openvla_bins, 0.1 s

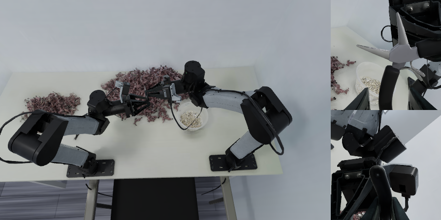R -65 -64 713, -98 20 -6, -17 -92 -34, 12. L -78 -34 769, 98 -19 10, 18 45 -88, 39. Camera 837, -1 -48 -88

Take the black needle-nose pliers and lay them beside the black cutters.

128 128 128 128 128 128 0 128 128 128 128 128 128 105
